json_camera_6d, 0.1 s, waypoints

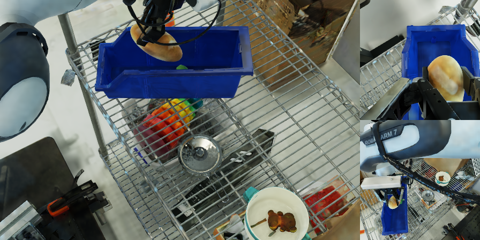R -80 -188 970, -44 47 77, 0 -85 52, 46. Camera 931, 0 -51 -86
{"arm": {"position": [-0.080, -0.188, 0.970], "rotation": [-0.898, -0.229, -0.375, -0.001, -0.853, 0.522], "gripper": 0.046}}

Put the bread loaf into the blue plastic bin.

{"arm": {"position": [-0.076, -0.164, 1.030], "rotation": [-0.906, -0.205, -0.371, -0.012, -0.862, 0.507], "gripper": 0.006}}
